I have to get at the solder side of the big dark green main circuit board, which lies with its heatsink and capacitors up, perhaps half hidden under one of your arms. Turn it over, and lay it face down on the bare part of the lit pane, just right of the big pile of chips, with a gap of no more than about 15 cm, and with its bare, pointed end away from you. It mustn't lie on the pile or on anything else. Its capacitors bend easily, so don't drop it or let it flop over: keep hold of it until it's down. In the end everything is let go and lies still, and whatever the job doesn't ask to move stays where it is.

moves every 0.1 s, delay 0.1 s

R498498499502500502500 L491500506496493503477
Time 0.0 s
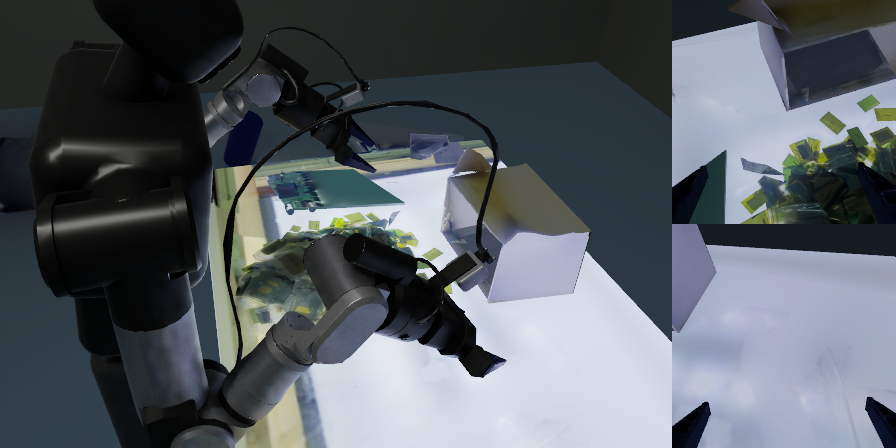C538 R557672404574558533540500408104e458669367 L523674532582558500498503400104e412661515

R496496498504501505500 L483501512493486505477
R496493497504502506500e516495482 L480500516493484506486
R496492497504501505500e517494475 L479501516492484506500
R495494498503500505500 L479500516492483506500
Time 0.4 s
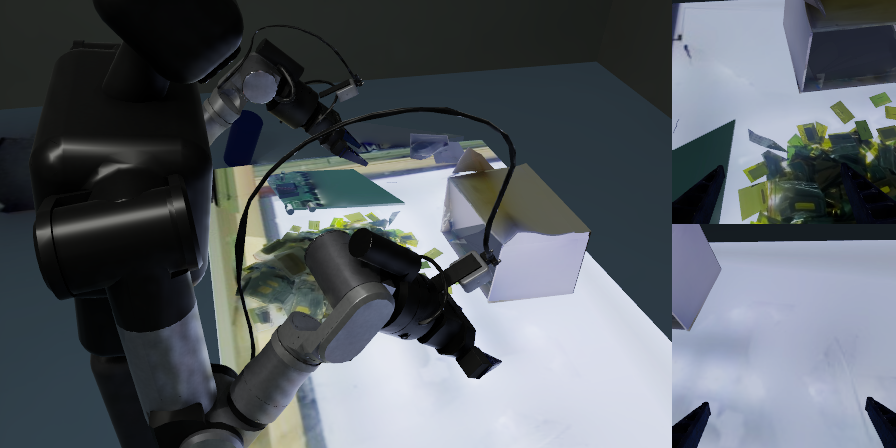C538 R554671403570562536539509408104e462667364 L515675537575565509520491402081e412662514

R496494497504501505500 L479501516492483506500
R496493497504501505500e514493482 L480502515493484506500
R496493496504501506500e514490475 L480503516493484506500
R495494497503501505500 L480503515492484506500e498492513
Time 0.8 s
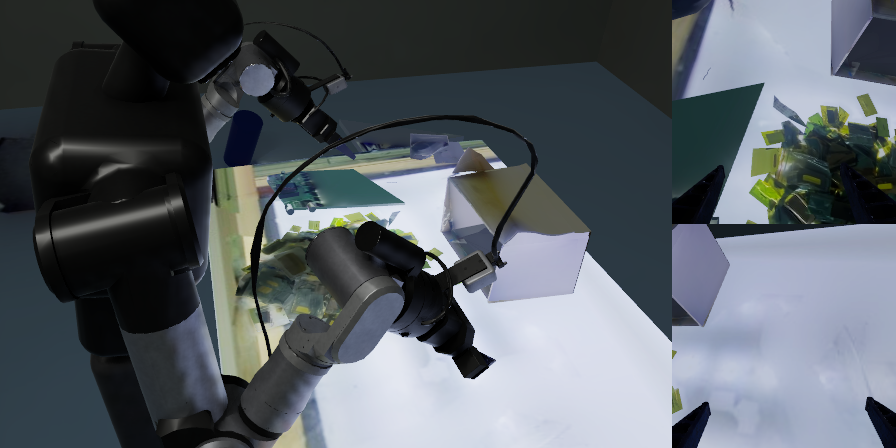C538 R552669403565565539537518409104e467665358 L506676543565574518544483412081e413661516

R496494497504502505500 L479503516492483506500e495489518
R496494497504501506500e511491482 L478507514492484507500
R497493497504501506500e512488476 L479508513492485507500
R496495496503501505500 L481507515492484507500e497488516
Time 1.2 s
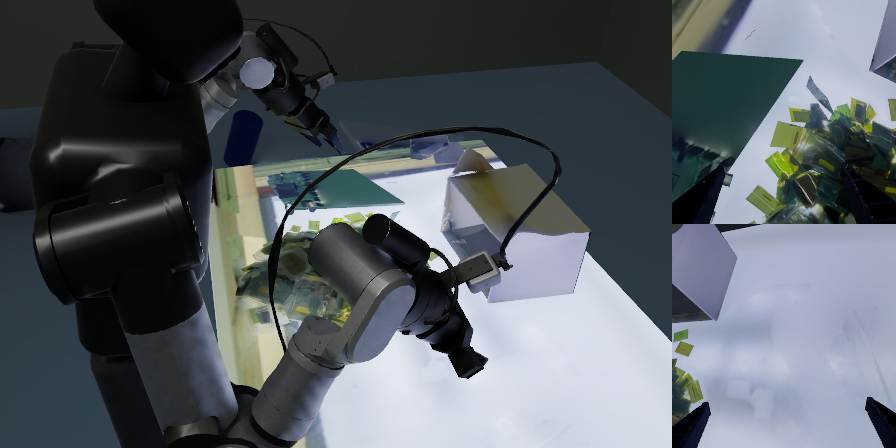C538 R550666402560568542533527410104e472662353 L497679549553582522565478427081e413658520

R495495497504501505500 L480508516492483507500e493485519
R496494496504501506500e507489482 L479511513492484507500
R497493496504502506500e508486477 L480512512491484507500
R497494496504502505500 L481512513491484506500e496488513
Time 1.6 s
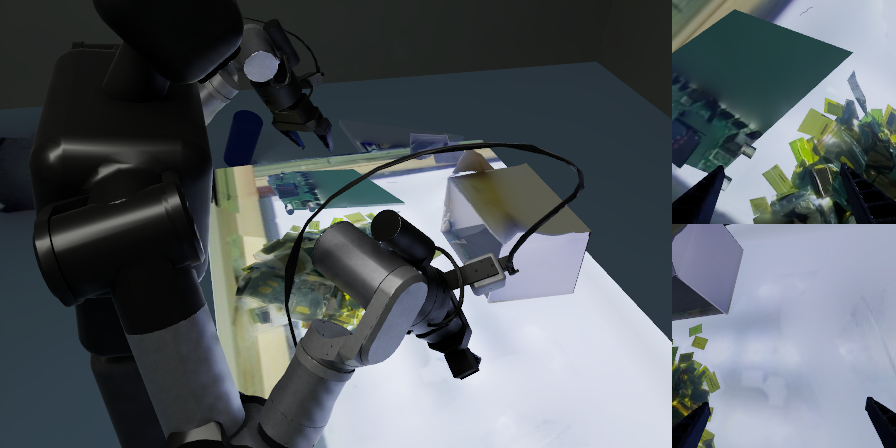C538 R548664401554571545529535411104e475658347 L489683554539589523582477448081e412654525

R496495498504501505500 L482512514492483506500e493485516
R496495497504501506500e505488482 L480516512492484508500
R496494497504501506500e505484477 L481516510491484507500
R495496495503501506500 L483516510491484506500e498488511
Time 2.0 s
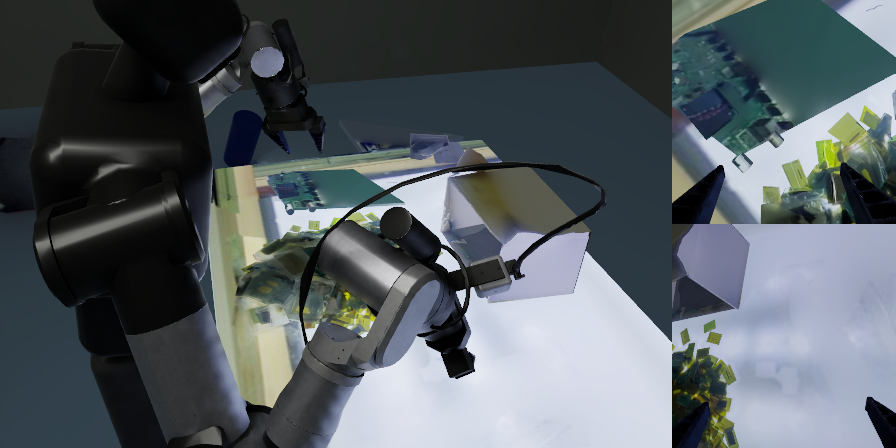C538 R545662401549572550525543413104e477654341 L482688560525595520594481473081e412650530

R495495497504501506500 L484517511491484507500e497485513
R496494497504502506500e501487483 L483520511491484508500
R497494497504502505500e500483477 L486519508491485507500
R498499496502501503500 L492511504495491504500e497489509
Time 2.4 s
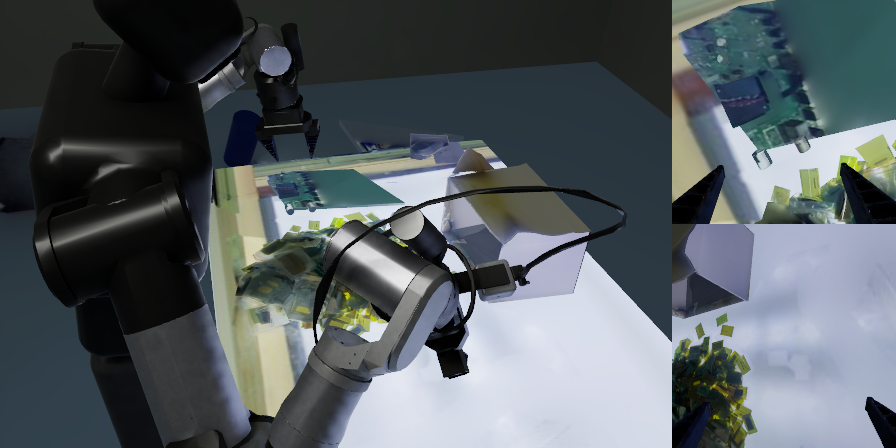C538 R543659400544572553520550416104e478650336 L475695564512599512599488497081e412646533

R498499497502501503500 L493510504496491503500e495486511
R497497498503501504500e499486484 L491512505495490504500
R498496498502501504500e499483480 L491513504495491504500
R498500497 L496507502496494503500e499488508
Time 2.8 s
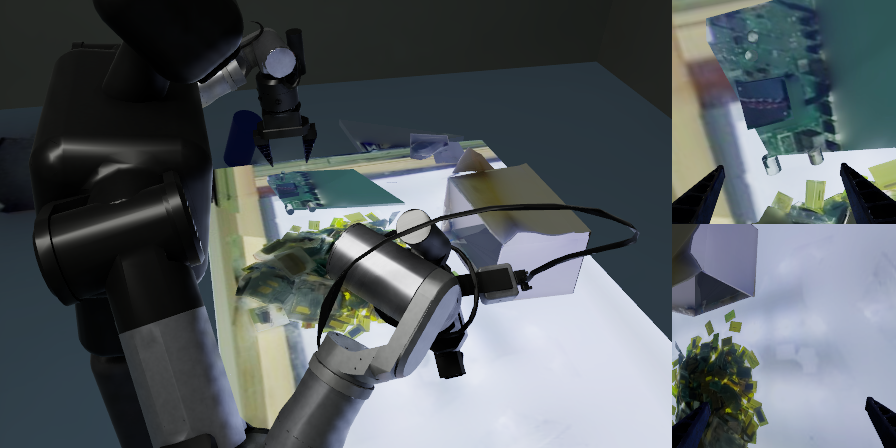C538 R542658399541572555517553417104e477646331 L473699565507600507599493510081e412643536

R498499499502500503500 L497506501496493503500e500485511
R497498499503500503500 L495506502496492504500
R499498497502501503500e497488487 L496507501496492504500
R498498498501501503500e497486486 L498505501496493503500e503488508
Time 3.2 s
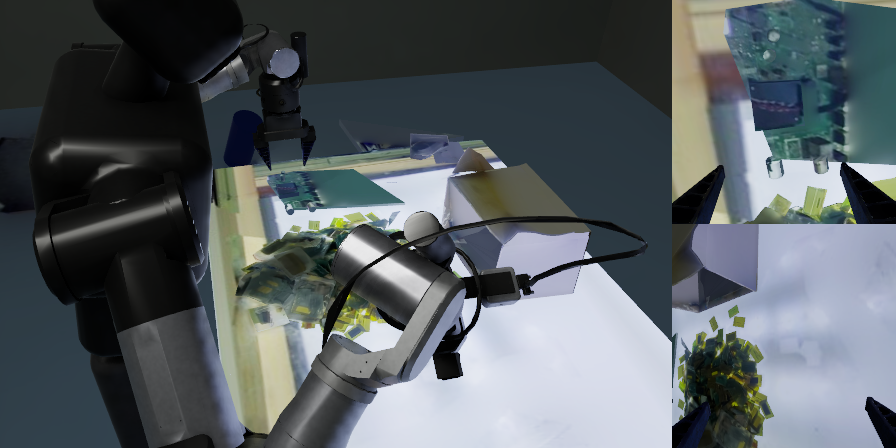C538 R541657399539572558515557419104e477643328 L471702566501600502598498521081e413639539

R499500498 L499503501497496502500e498484510
R498500499502500503500 L496503502
R498499499503501504500 L496505501
R499498498503501503500e498494494 L497505500
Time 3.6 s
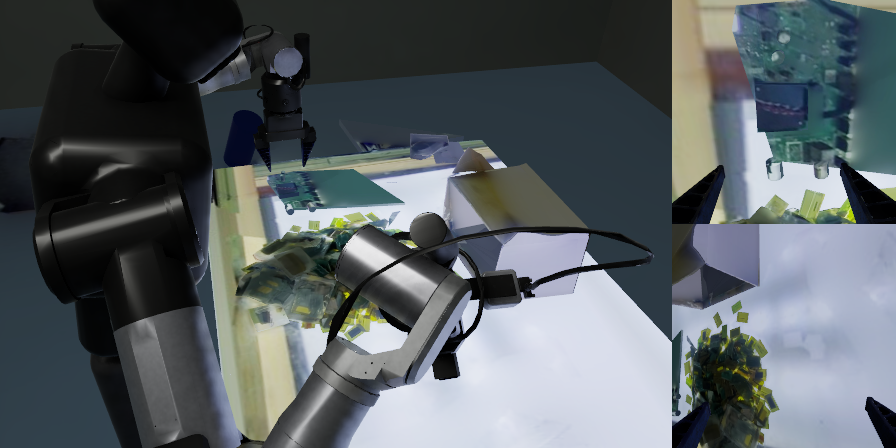C538 R540657399536572559512559420104e477640325 L471703567500600500597500525081e414635541

Re498494494 L499503500e494490505
R500500498 Le495490505
L497500501
L498501499
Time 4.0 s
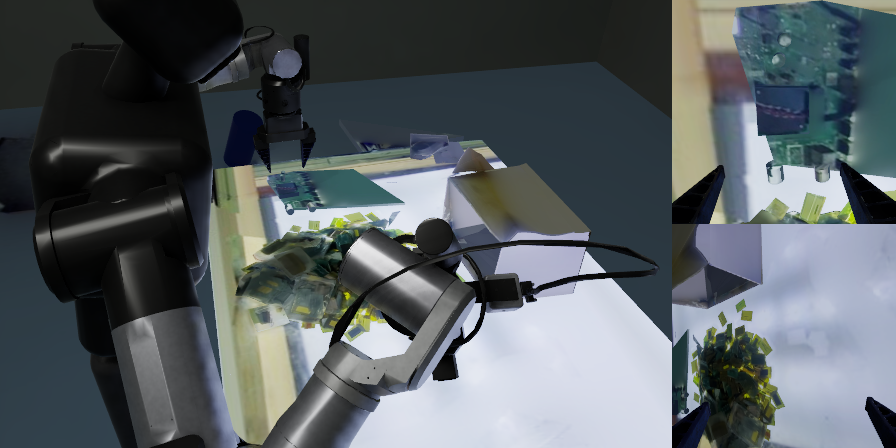C538 R540657399535572560511560421104e476639324 L471704567500600500597501525081e413633542

hold
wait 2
L500511503500501499500
L500523506
L498528505500501501500
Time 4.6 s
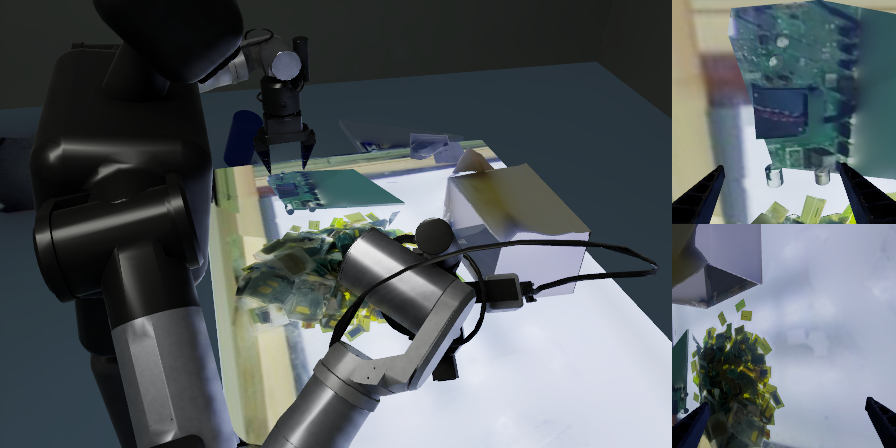C538 R540657399535572560511560421104e476639324 L471708568501600499597499524081e413634541

L499523503
L499518503e503501500
L499510502e501498501
L499508501
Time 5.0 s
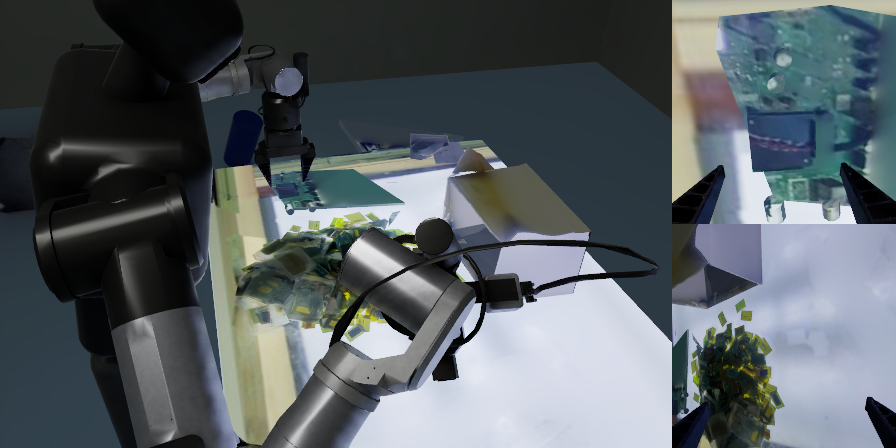C538 R540657399535572560511560421104e476639324 L470715568500600499597500523081e414636540

L501509501
L500510500
L500507501
L499507502
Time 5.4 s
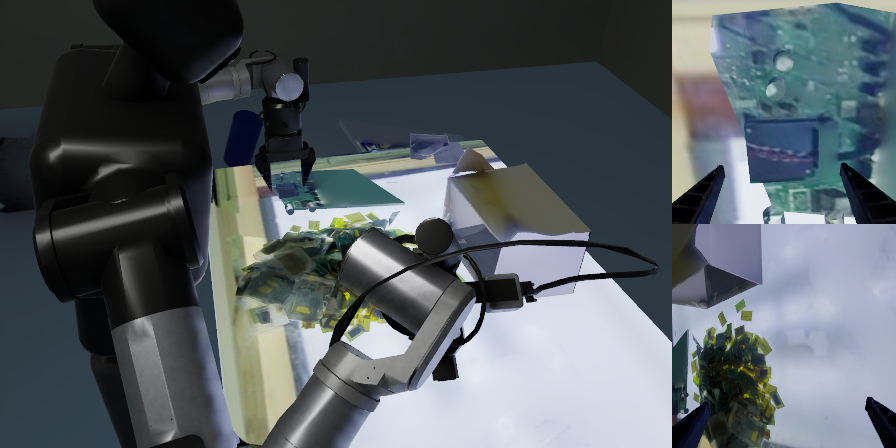C538 R540657399535572560511560421104e476639324 L471718568500600499597500523081e415637540

L499507502
L499507501
L500506501
L500504502501501500460
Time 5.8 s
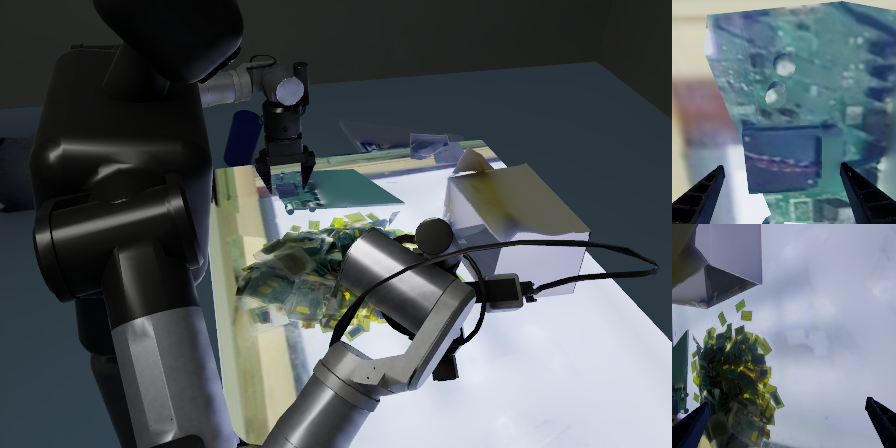C538 R540657399535572560511560421104e476639324 L470721568500600499597500523081e416638539

L500501502501501500460
L499500502501500501460
L499501502501500501460
L499501502501500501460
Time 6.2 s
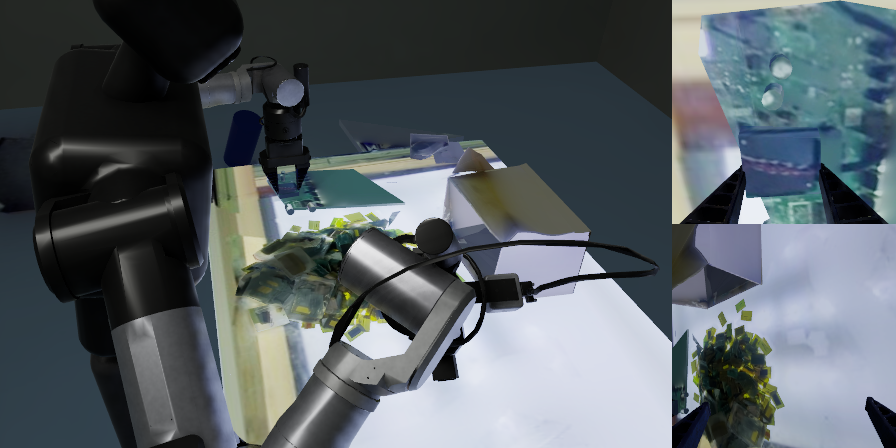C538 R540657399535572560511560421104e476639324 L471721568500600499597500523050e416638539

L498501502501500501460
L498501501
L498501501
L498501501
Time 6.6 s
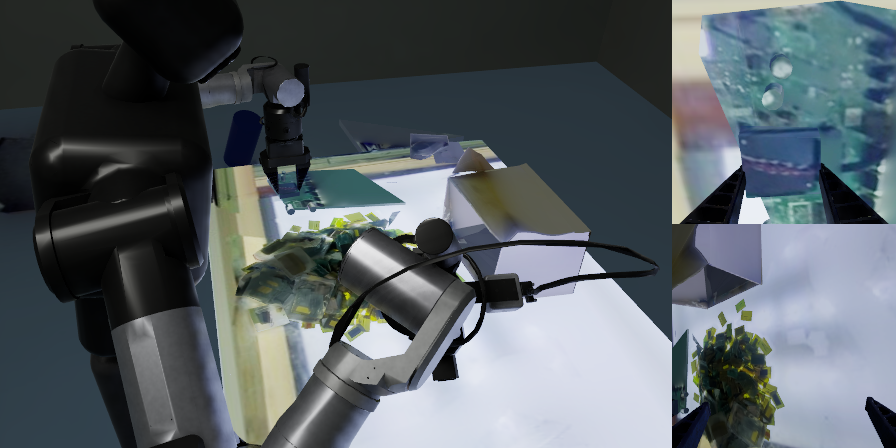C538 R540657399535572560511560421104e476639324 L471721568500600500597500523050e416638539

L498500502
L498500502
L498501501
L498501501
L498500501
L498500501
L498501501
L498501501
L498501501
L498501501
L498501501
L498501501
L498500501
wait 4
R498500502505501502460 L498486500
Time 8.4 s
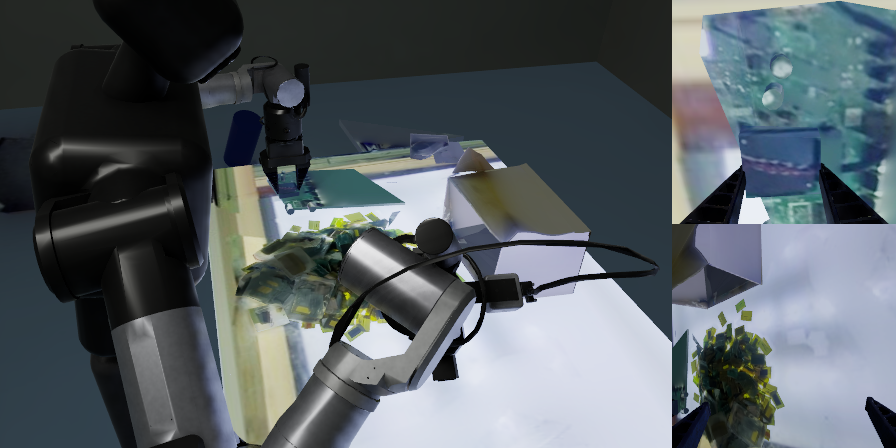C538 R540657399535572560511560421104e475640324 L471721568500600500597500523050e415637540

R496499503510502504460 L498471499
R497499503510502504464 L504461497496499498490
R498499502508502503483 L506460494492498498490
R497499502508502503493 L505461494491496500490
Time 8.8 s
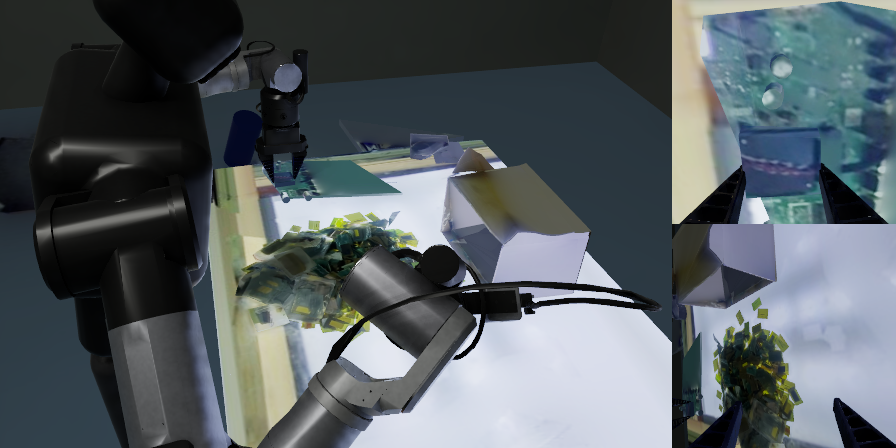C538 R539656400533566568506570429056e472643325 L468709567497600495597504524050e414633542

R498500501505501502500 L507473497494497499490
R499499502505501502500 L508474495494497498490e504478510
R498498503507501503500 L506468490491497499490e504473511
R497499503508501503500 L505462492491497500490
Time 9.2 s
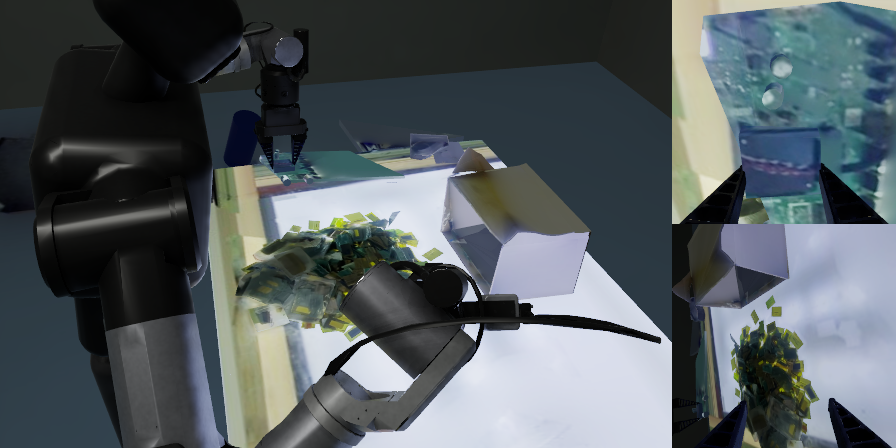C538 R537655401532561573502576435055e469645326 L469697565497599484596508528050e416627545

R499500501505501502500 L506475493494497500490
R499500501505501502500 L509475491494497499490
R498499503507501502500 L508469486491497499490e505476507
R497499503508502503500 L510462486491496499490e505471508
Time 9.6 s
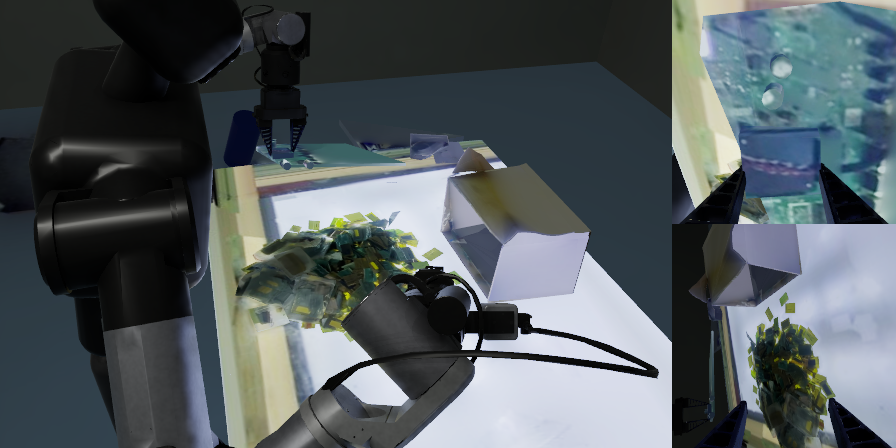C538 R537655401531555577499582442055e467648327 L470686560496596473594512531050e418620547

R498499502506501502500 L506476493495497500490
R499499501506501502500 L508477488494498499490
R499499502507501503500 L509470482491497500490
R498499503507502503500 L512464481491497499490e506478503
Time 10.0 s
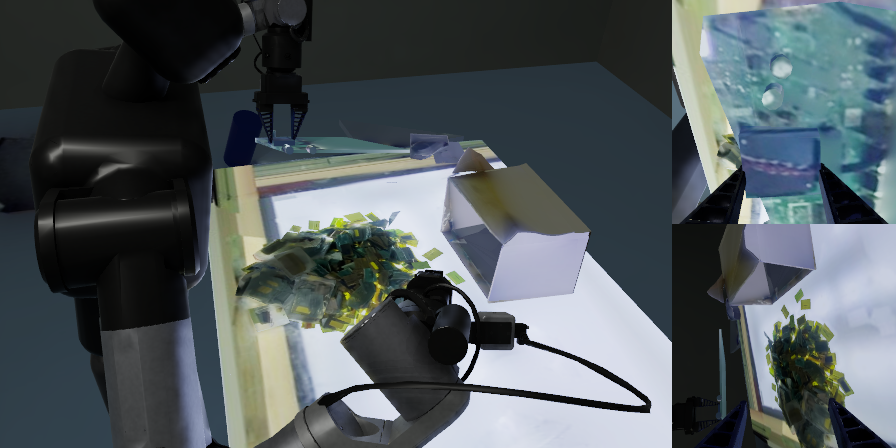C538 R536655402531549582495586450055e464651329 L471675555495593464592518534050e420613549

R499499502505501502500 L509476487494498499490e502477503
R498499502505501502500 L507479487494497500490
R498499502507501502500 L509474480491496500490
R498499503508501503500 L513467478491497499490
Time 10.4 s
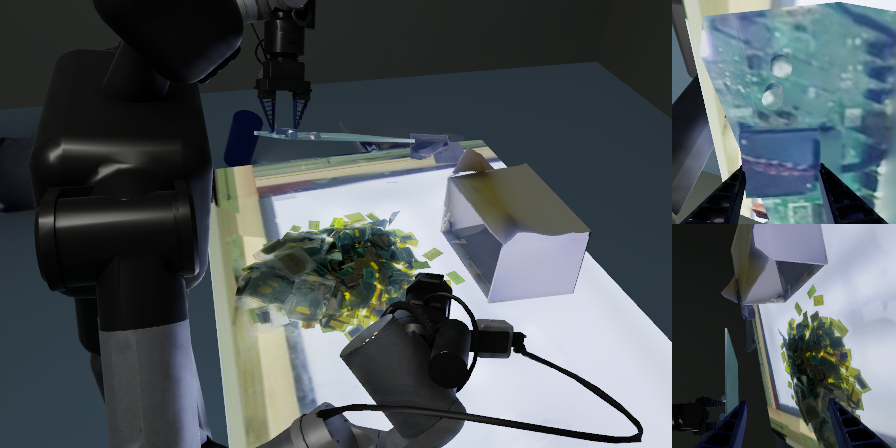C538 R535654403530543585492590458055e462653331 L473666549496589454590523536050e421607550

R499499502505501502500 L509477486494498499490
R499499502505501502500 L509479484494498499490
R498498503507501503500 L511475477491496500490e502486500
R498499503508502503500 L513470474490497499490
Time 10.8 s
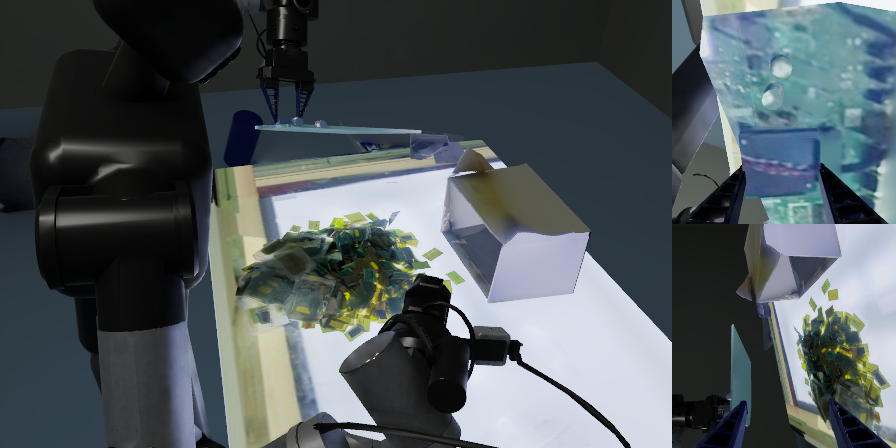C538 R534653404530537588488593466055e459655333 L476656541497583444588528537050e422603550

R499499502505501502500 L509480484494498499490
R499499502505501502500 L510480482494498499490
R499498503507501502500 L512475475492497500490e502487500
R498498503508502503500 L514472471490497500490e502486499
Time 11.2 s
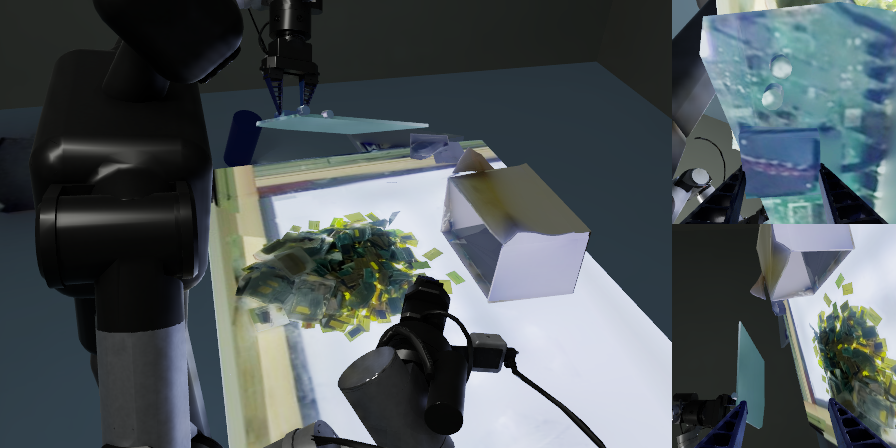C538 R534653405530530591484595474055e457657335 L479648533498577436586533538050e423600550

R499499501506501502500 L510482482494498500490
R499499502506501502500 L510482481494498499490
R499499503507501503500 L513477474491497499490
R499499503508501503500 L515474470490497499490
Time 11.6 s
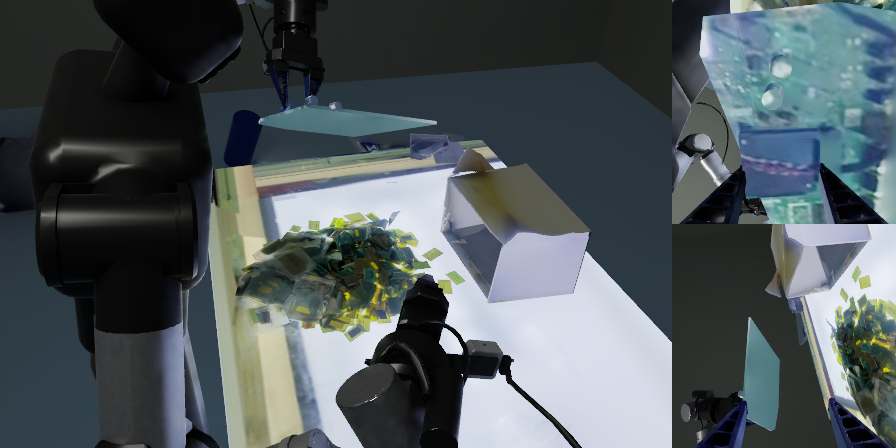C538 R533652406531522592481597483055e455659338 L483641525500570429584539538050e424596550

R500499502505501502500 L511482479493498499490e500491499
R500499502505501502500 L511482478493498499490e500490499
R499498504507501502500 L513481474492496500490
R499499504508502503500 L516477469490497499490
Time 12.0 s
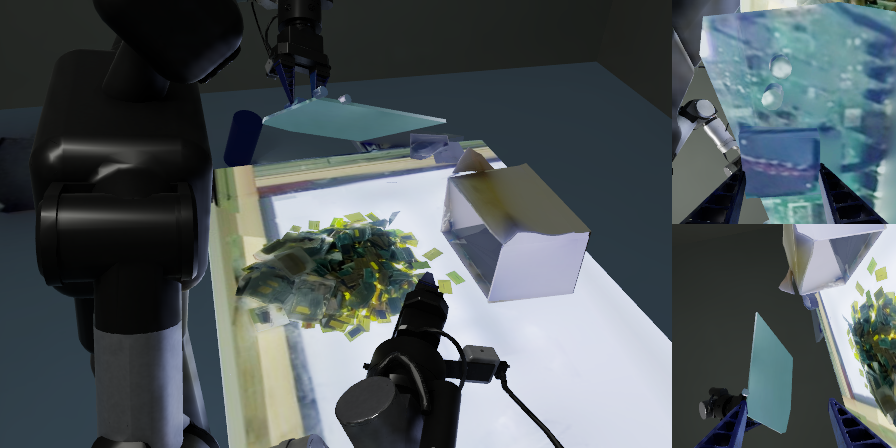C538 R533651407532515594478597492055e453661341 L487634515502562422581544538050e424595550

R499499503505501502500 L510483479493498499490
R499499503505501502500 L511483478493498499490
R499498504507501503500 L515481472491497500490
R499499504508501504500 L517478467490497500490
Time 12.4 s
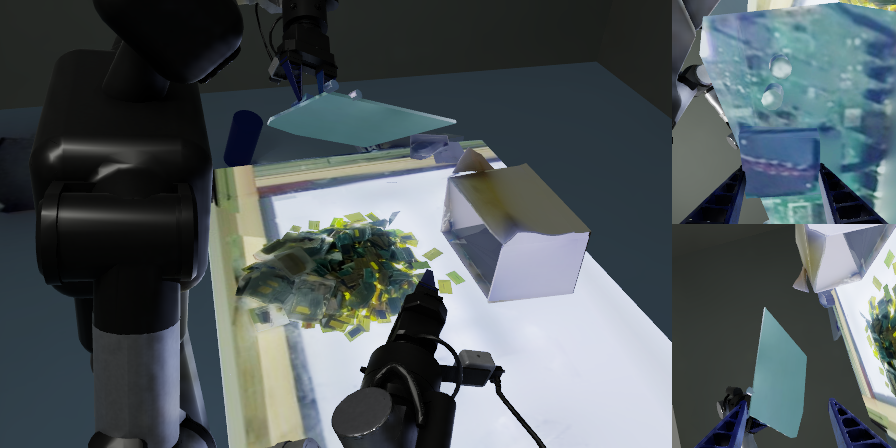C538 R533650408534508594474597501055e451662344 L491629506505554416579549536050e424595550

R499500503505500502500 L511483478493498499490
R499499503505501502500 L511483478493498499490
R499498504507501503500 L515482472491497500490
R499498505508501503500 L517480466489497499490
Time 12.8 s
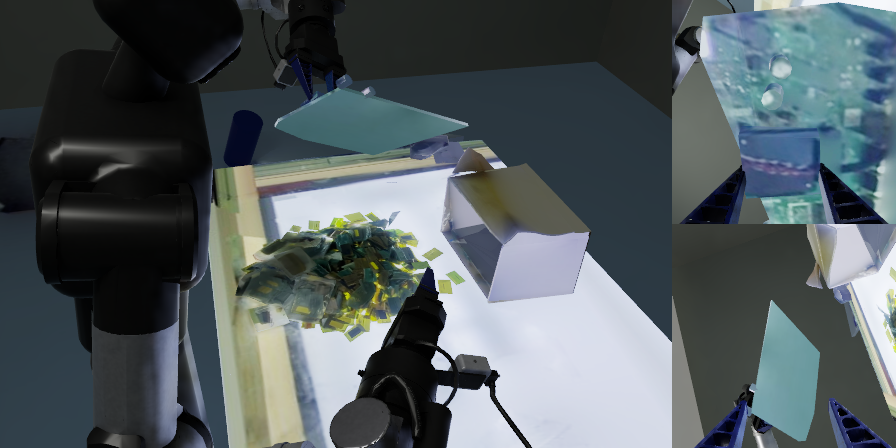C538 R532649409535501594471595510055e449664346 L496624496508546411577554535050e426597550

R499499504505501502500 L511484477492498499490
R499499503505501502500e494499498 L511485478493498500490
R499498504507501502500e494499498 L516483472491497500490
R499500504508500503500 L517481466489497500490
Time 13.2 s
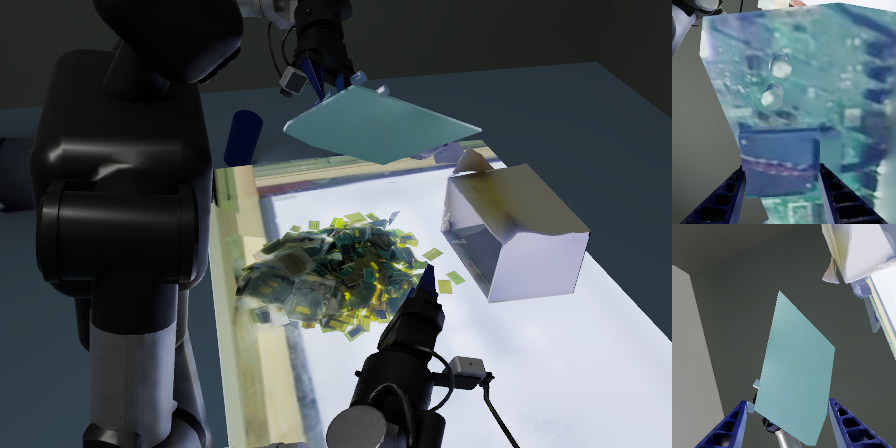C538 R532648410537494593469593518055e447665348 L502620486511536407575558532050e427600550

R500500503505500503500 L511486478492498500490
R500500504505501502500 L512487478493498500490
R500498505507501502500 L517485472491496500490e511520498
R499498505508501503500e493499499 L518483466489497500490e513525496
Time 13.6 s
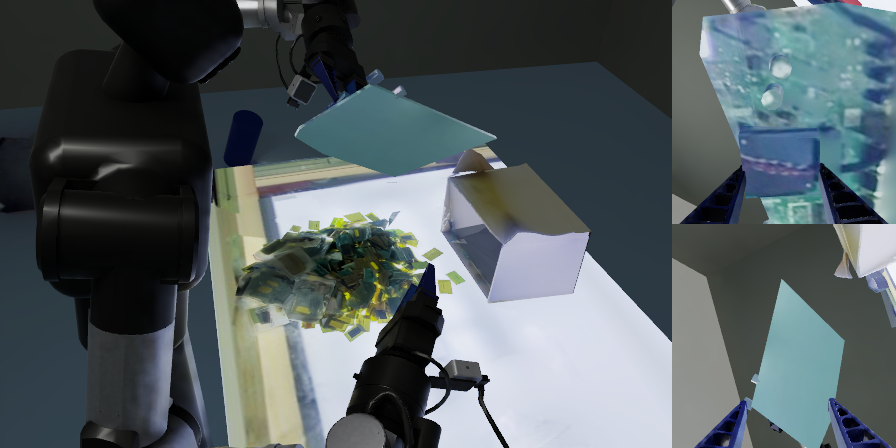C538 R533648411538487592466590527055e445665349 L508616476515526405572563529050e431605549

R500499503505501502500e495497492 L512488479493498499490
R499502503504500503500 L513489479494498499490
R500499504507500503500 L518488474492497500490
R500498504508501503500 L519487468490497501490
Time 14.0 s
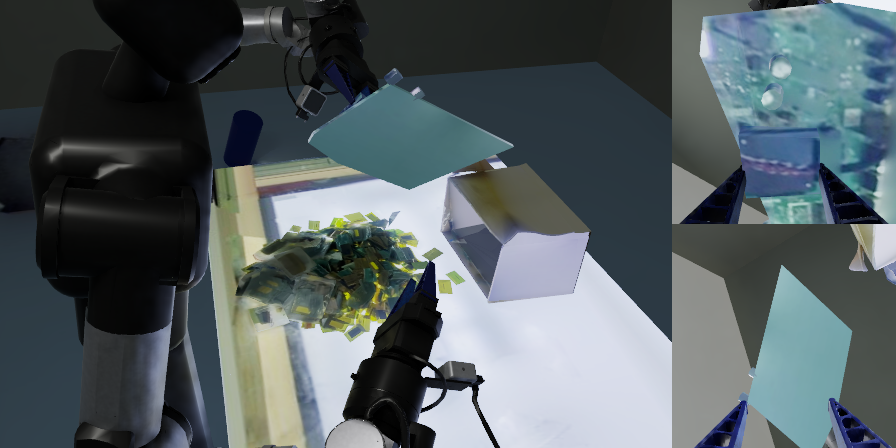C538 R533647412540480590463586535055e443665349 L514613467519516403570567525050e435612548

R500499504505501502500e496499497 L513490479493498500490
R501499503505501502500e496498494 L513492479493498500490e513517493
R500500504506500503500 L520491475492496500490
R500499505508501503500 L521488470490497500490
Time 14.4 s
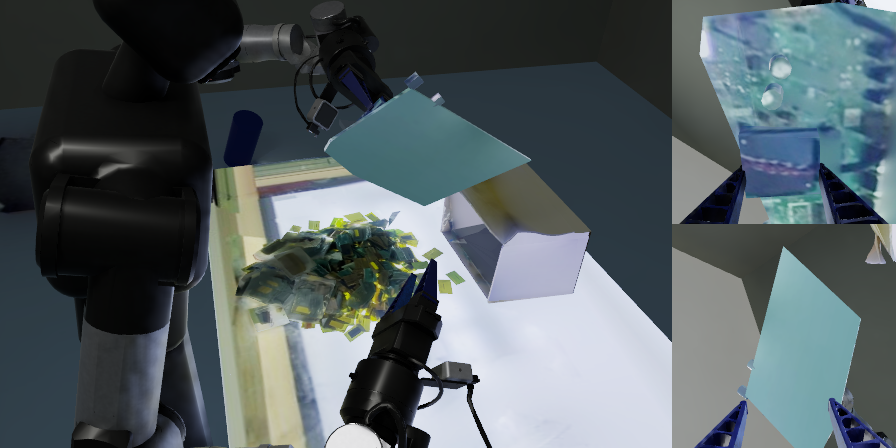C538 R533646413542474587461581543055e442665350 L521611457523506403568570521050e441619545

R500499504506501502500 L514491480493498500490
R501499503507501503500e497499498 L515493480492497501490
R501498503508501503500e497499497 L519492478489496501490
R500501505506500503500 L514493480490497500490
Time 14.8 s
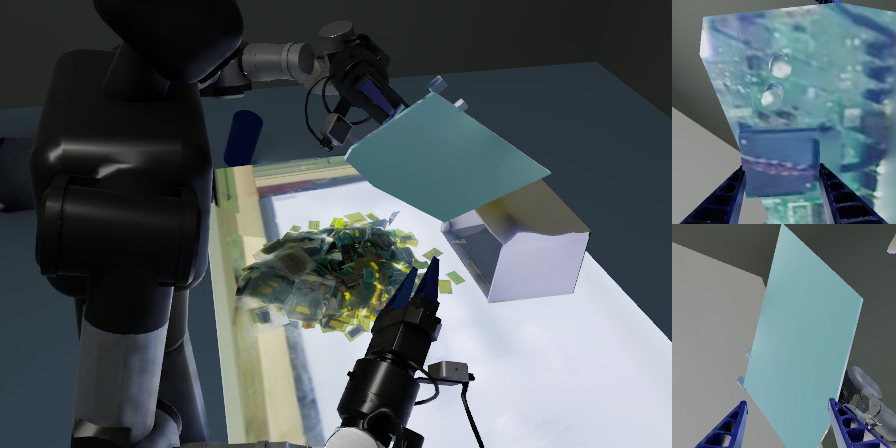C538 R534645414544467583459575552055e441666352 L528609448528495404566574515050e446626540

R501499505508501503500 L514494485490496501490
R502497505509502504500 L513495487490496501490
R501498505508501503500e497499499 L510495489491497501490
R501498503508501503500e498498495 L509495492490496501490
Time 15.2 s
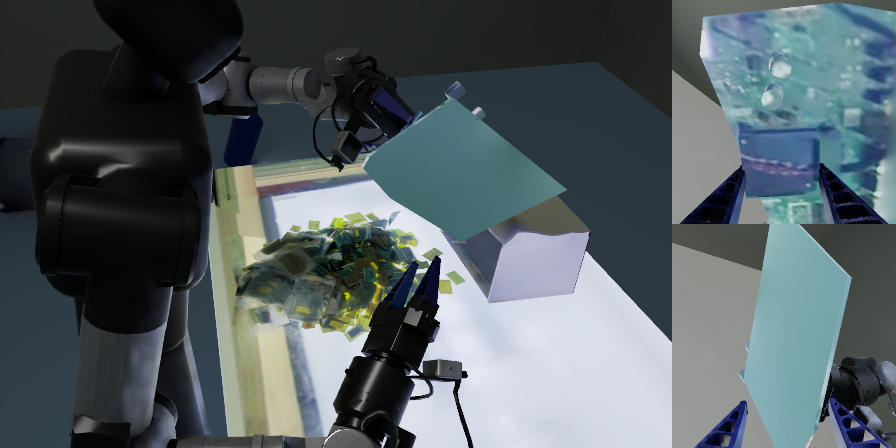C538 R535643415548459578458567561055e439666355 L533609442533483407564576509050e449634535

R501501505507500504500 L508495494489496501490
R501499505507501503500 L506494495490497502490
R500499503505501502500 L504493498493498501490
R500499503506501502500e500499496 L503493498492497501490
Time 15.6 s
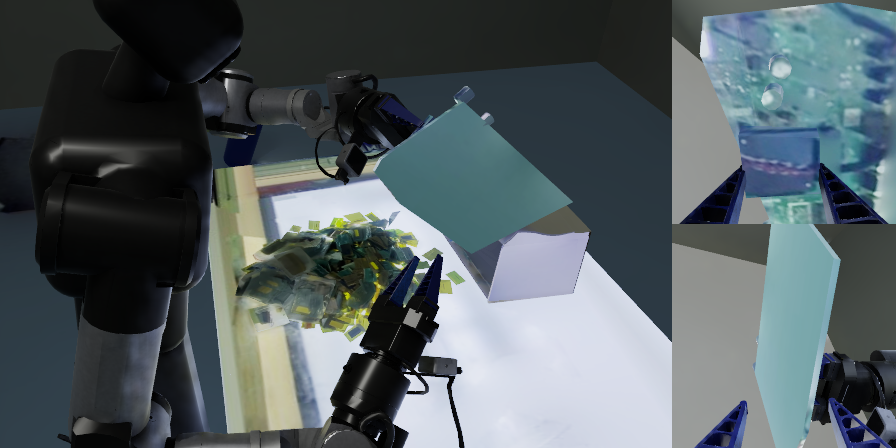C538 R535643416550455574456559567055e439666355 L536609440537474411563578503050e449642529

R501499503507501503500e500499495 L504493498490496501490
R501501506507500503500 L504494497489496501490
R502499504510501503500 L504494498487495502490
R501497504512501504500 L504494499485495502490
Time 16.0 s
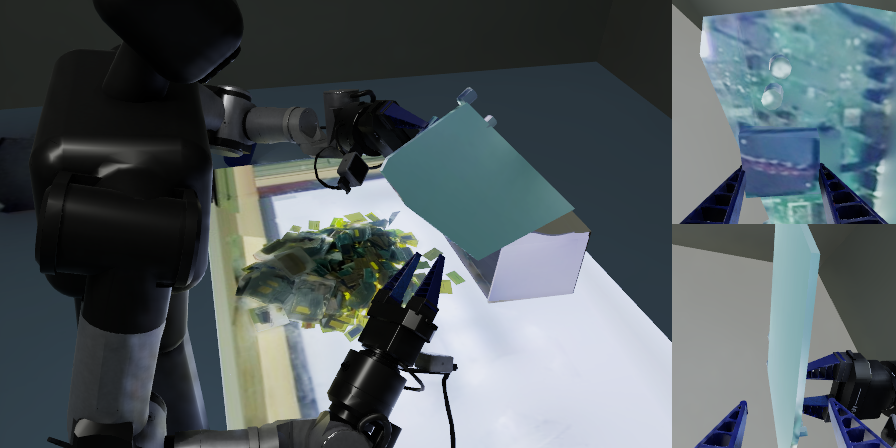C538 R536642416554448567455549574055e438666356 L537609439544463418561579497050e447649524

R500498503507501503500e498500501 L502494500490497501490
R499500502e500499493 L502495502496499501490
R498501503 L501494503
R499500502 L500494502
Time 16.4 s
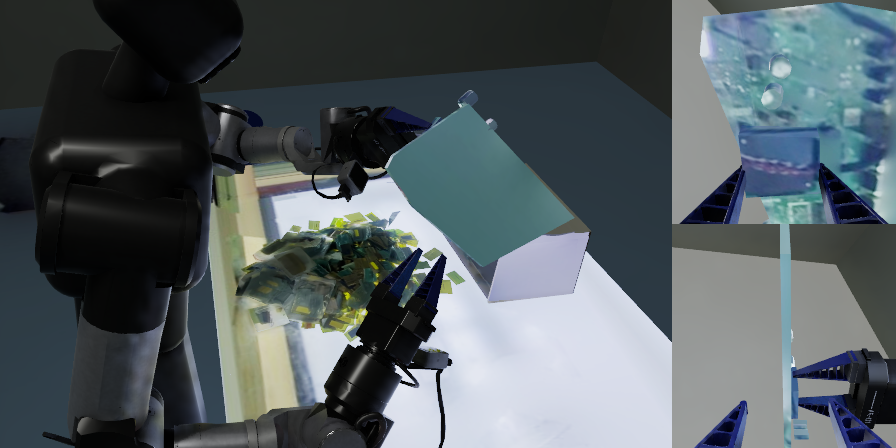C538 R536642417556446563454543578055e438667358 L538609439546458422560580492050e445654519

L500494501
L500494501
L500494501
L500494501
L500494501
L500496501
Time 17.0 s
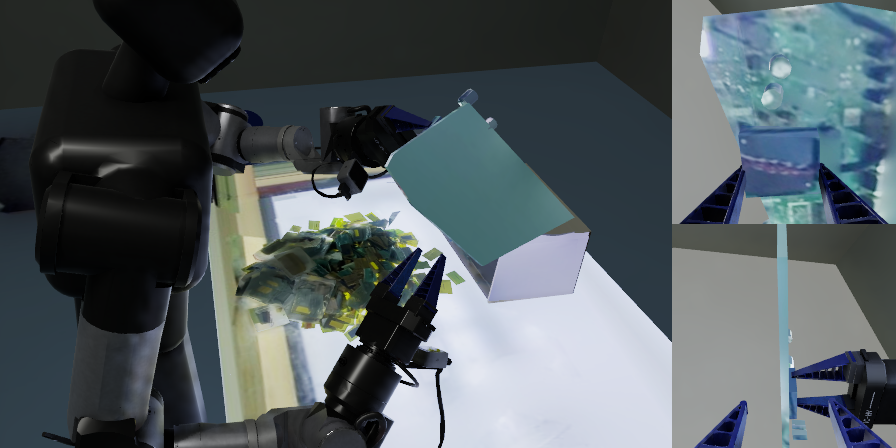C538 R536642417556446563454543578055e438667358 L538608439546457422560580492050e445654519

L500498501
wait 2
R508492508500500500490
R516485516501500500490
R518480519501499500483
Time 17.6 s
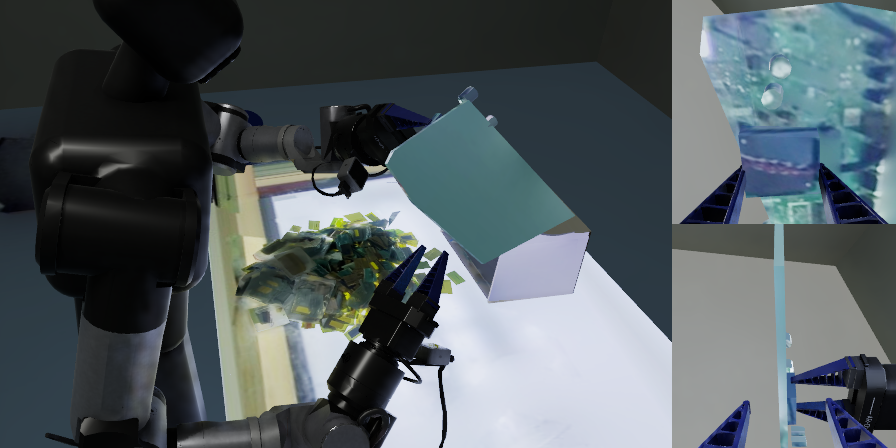C538 R539639420556446563455543578046e440667358 L538607439546457422560580491050e445654519

R517482518501499500488e521501496
R512487513501500500488e517499493
R507492510500499500494
R503496505500499500467
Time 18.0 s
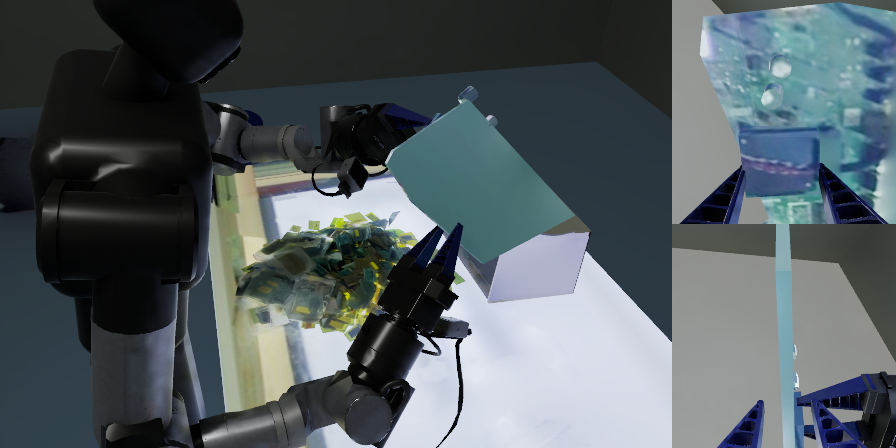C538 R545634425556446563454542578031e446668357 L538607439546457422560580491050e445654519

R501498501500500500469
R501500500500500500482
R501500500500500500494
R501500500500500500494
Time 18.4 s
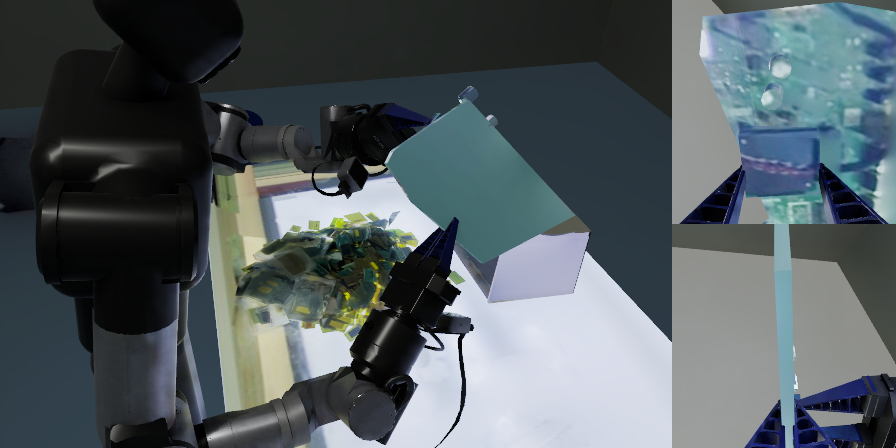C538 R545634426555445563454543578007e447668357 L538607439546457423560579491050e445654519

R500500499500500500494
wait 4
L500500500500500500526
L500500500500500500526
L500500500500500500522
L501501500500500500505
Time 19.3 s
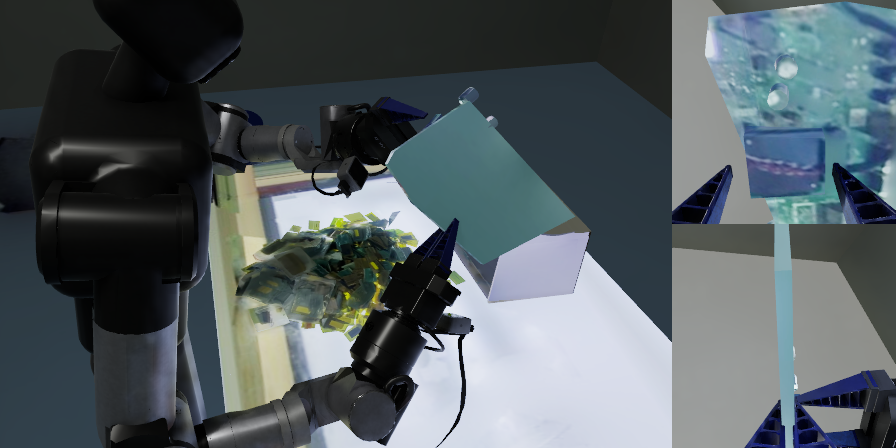C538 R545634425555446563454543578007e447668357 L538607439546457422560579491074e445654519

hold
hold
hold
L494507513
L488512525
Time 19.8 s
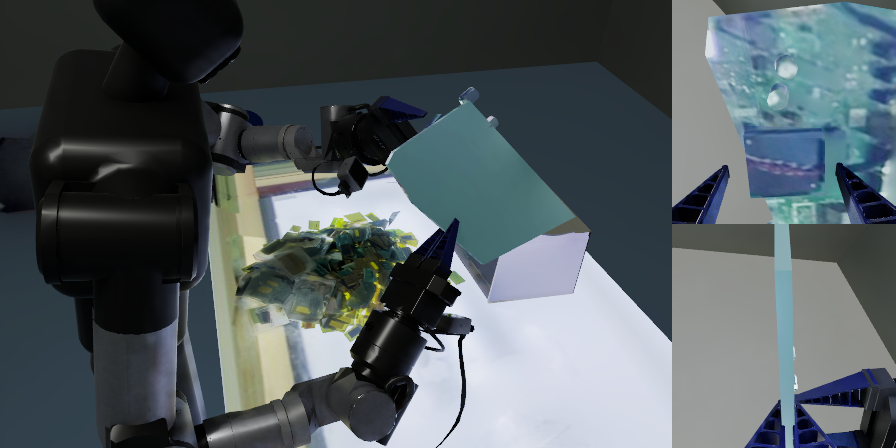C538 R545634425555446563454543578007e447668357 L537607440545456422561579490075e443654520

L488514528
L488511528
L487510531
L487510533
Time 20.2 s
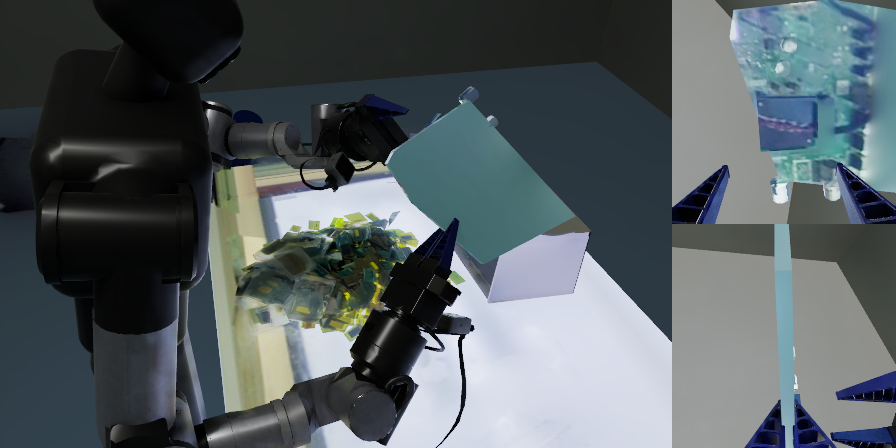C538 R545634425555445563454543578007e448667356 L531612452545456422561579490075e435654523

R501501493496499499494 L489509534e479501504
R502502486492497497494 L489507535e481501503
R503503482491496496494 L490507534
R503506483488494495494 L491506534
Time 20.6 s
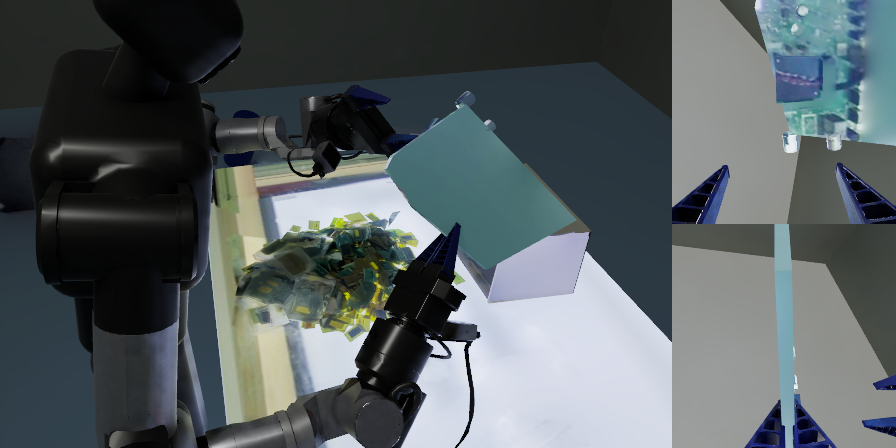C538 R545634421551449569452550572007e451665349 L526614465545456422561579491075e428653526

R502509483484493494494 L491504535
R502512483483493493494 L493502529
R501513485484493493494 L496502523e493502499
R501516486484493494494 L497502517e496504496
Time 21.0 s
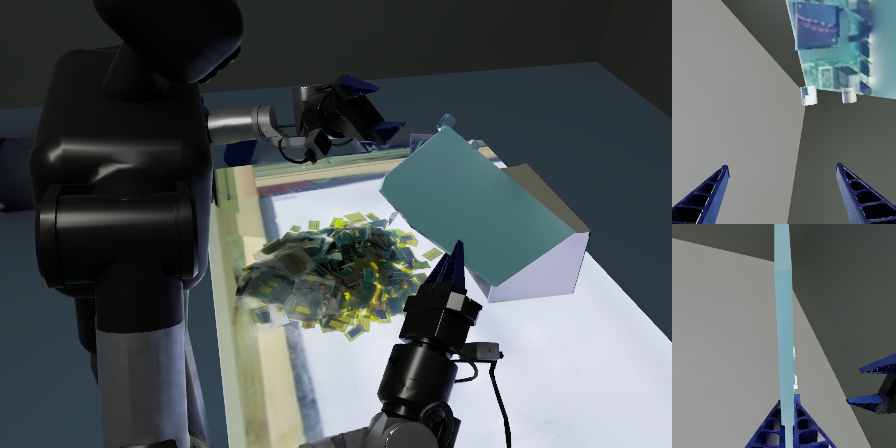C538 R545638415538462584451569553007e459658337 L523614477545456422560579490075e424651529

R500517487483493494494 L498503514
R500519488483493493494 L498503509
R499520490484493493494 L499502507
R498523491484494494494 L500501504
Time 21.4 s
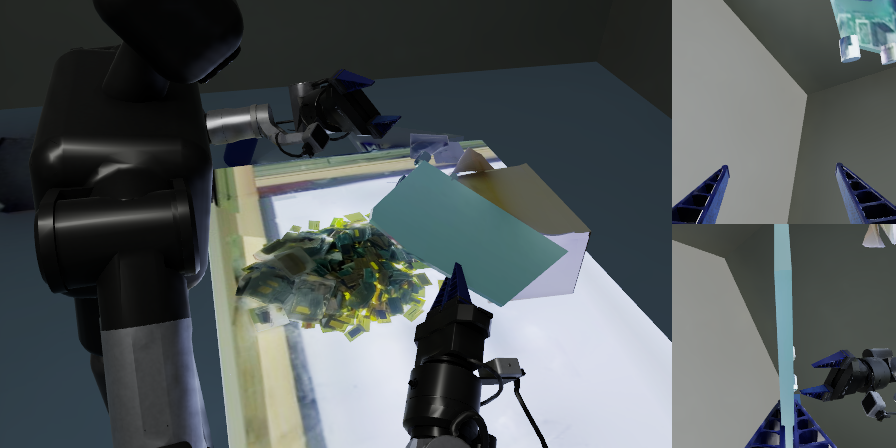C538 R544646410525480595454584529007e467650329 L522614481545456422561579491075e423652528

R498525492483493494494 L500501502e500504495
R498526493483493494494 Le500505494
R498526494484493493494e515489497 L500502500
R496528495484493493494e514491499 L500503499
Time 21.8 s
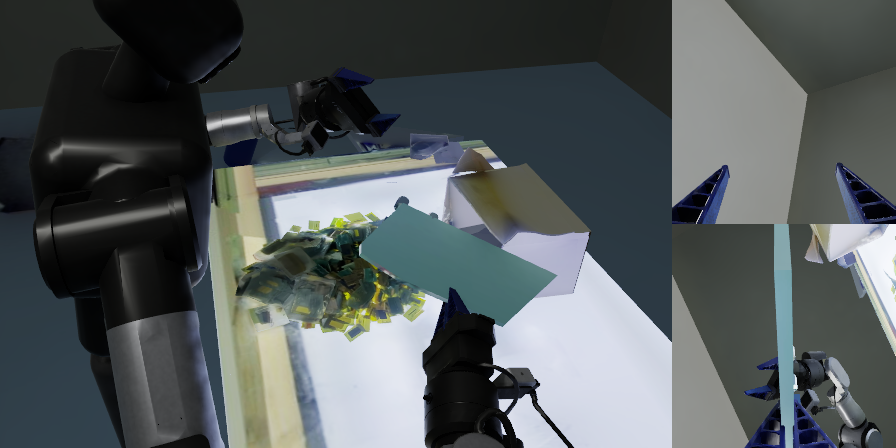C538 R542656407513502599461592503007e473643326 L522614482545456423561579490075e423653527

R497527496484493494494 L500503499
R497528496484493494494 L501503499
R497530497484493493494 L501503499
R497531497484492493494 L500502499
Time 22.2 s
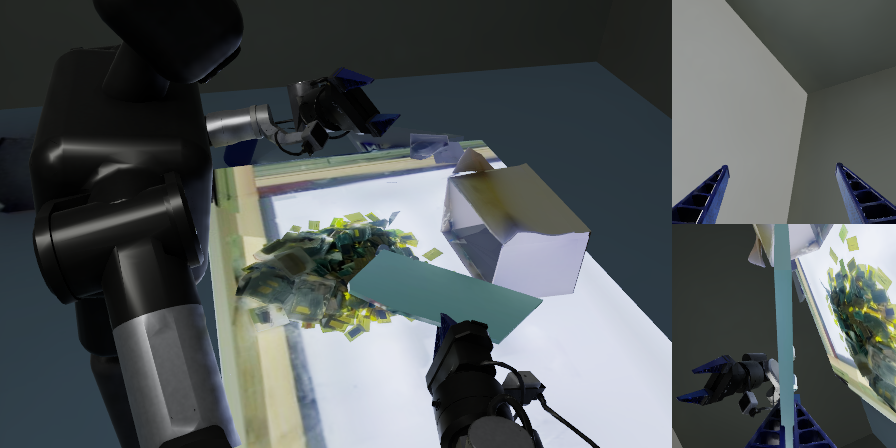C538 R540668406504525597471593478007e479639325 L522614482546456423561579490075e423653527

R497531498483492494494 L500502499
R498532498483493494494 L500503499
R497532499484493493494 L501503499
R497531500485493493494 L501503499
